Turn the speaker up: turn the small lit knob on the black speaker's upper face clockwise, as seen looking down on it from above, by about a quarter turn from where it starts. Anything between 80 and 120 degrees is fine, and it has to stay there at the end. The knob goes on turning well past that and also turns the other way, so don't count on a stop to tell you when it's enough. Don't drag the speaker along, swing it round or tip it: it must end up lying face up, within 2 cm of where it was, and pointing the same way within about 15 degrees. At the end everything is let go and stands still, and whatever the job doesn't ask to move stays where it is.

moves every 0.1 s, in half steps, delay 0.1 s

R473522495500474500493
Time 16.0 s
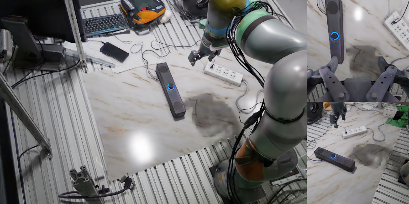C562 R576771443496600502406497466088e613651353

R447544490501450499493
R421570481500434497482
R409584476497424497488
R410598475497422497478
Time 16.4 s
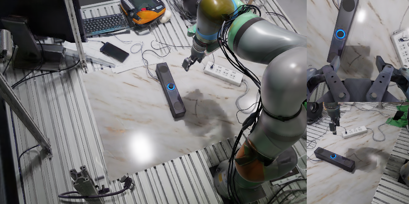C562 R562783441497600502431499427070e610654359

R416604475497422497488
R436602476497424497481
R448600480497424497490
R471582484499424496490
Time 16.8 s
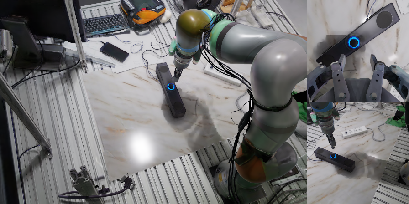C562 R549802439498600501483501401051e606661370

R482568487497424497500
R492542491497440497500
R497524494499458499500
R496508498500480500500
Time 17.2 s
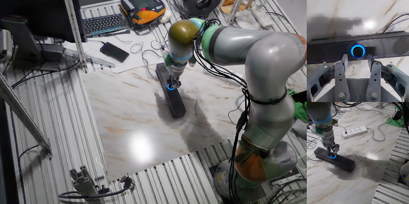C562 R547811438500600500529500404048e605665377

hold
hold
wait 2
R500514500
R501528501
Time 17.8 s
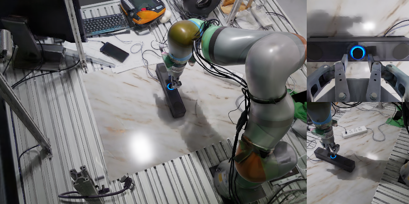C562 R546812438500600501530501405048e605666378

R503530497
R504524496
R503514497
R501508499
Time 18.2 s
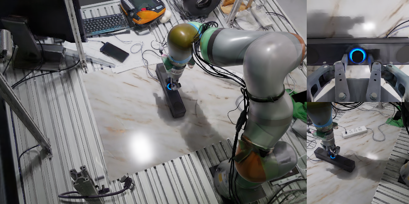C562 R547816437500600500530500405048e604668380

R500504500500498500489
R500504500500498500489
R503502500500500500482
R503500500500500500492
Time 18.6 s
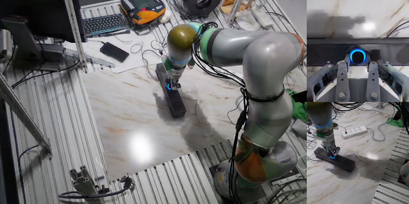C562 R547817437500600500530500405037e604668380

R500500500500500500463
R501500501500500500469
R500500500500500500470
R500500500500500500473
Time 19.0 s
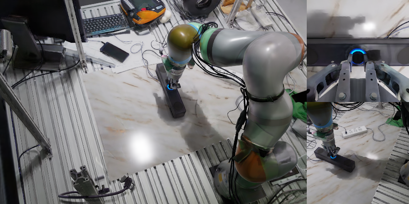C562 R547817437500600500531500405027e604668380

R501500501500500500473
R500500500500500500473
R500500500499530499490
R500498500496560498490
R500498500497584497490
R501500501499600496490
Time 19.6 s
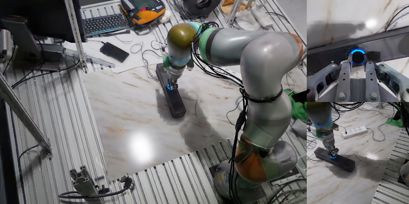C562 R547817437500600498488498401027e601668379

R501500501499602496490
R501500501499604496490
R501498501500602494490
R500498500500602494490
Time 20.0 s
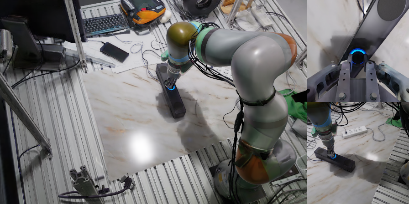C562 R547817437500600496420498440027e594667376

R500500500500586494490
R501500501500570494490
R501500501500536497490
R501500501500506500490
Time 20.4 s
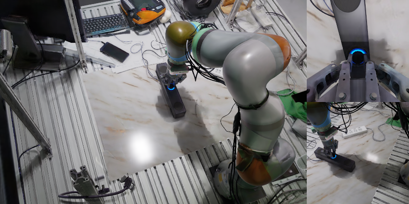C562 R547817437501600496401501486027e589667374

hold
hold
hold
hold
R500500500500500500522
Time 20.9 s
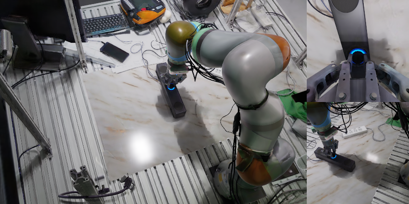C562 R547817437501600496401501486027e589667374

R500500500500500500521
R500492500500500500534
R500486500500500500529
R500454500500500500534
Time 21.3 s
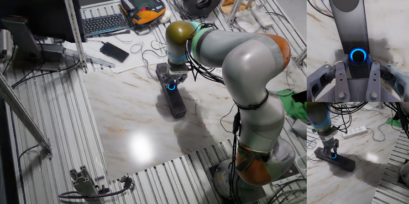C562 R547816437501600495401501486057e590667372

R499426501500500500521
R494406508501500501526
R494402508501500501515
R494426508504500502509
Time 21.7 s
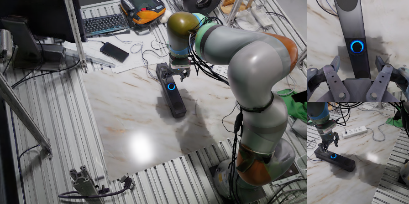C562 R548801437502600494401501487087e592663368

R494452506
R496478498
R496490498
R497496500
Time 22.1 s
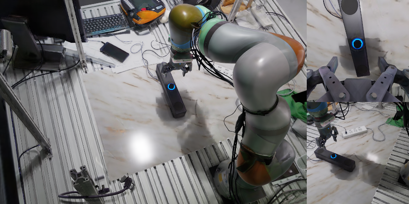C562 R547795437501600496401501487087e594661365

hold
hold
hold
hold
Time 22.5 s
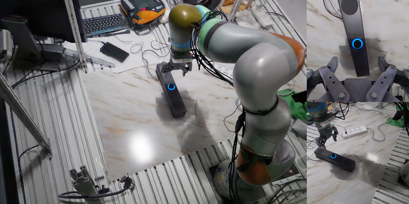C562 R548795437501600496401501487087e594661365

hold
hold
hold
hold
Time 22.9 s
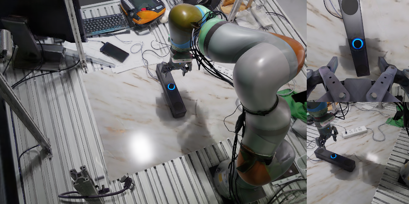C562 R547794437501600496401501487087e594661365

hold
hold
hold
hold
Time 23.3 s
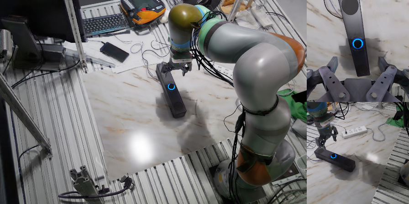C562 R547794437501600496401501486087e594661365

done
